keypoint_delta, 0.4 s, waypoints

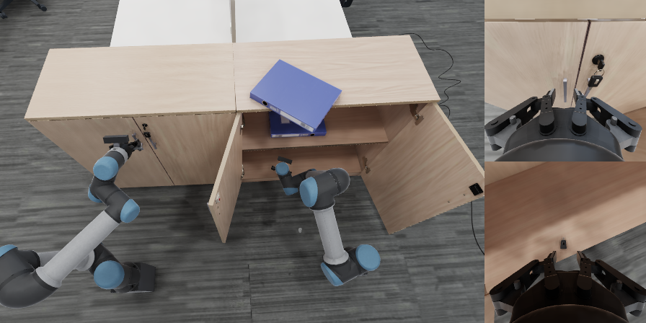R 263 1683 749, 12 93 35, 94 1 -34, 45. L -504 1072 622, -4 64 77, 100 0 5, 40. Camera 948, 0 90 44, 100 0 0

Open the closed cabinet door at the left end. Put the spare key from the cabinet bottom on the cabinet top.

R494521512505501497497501501 L500500500
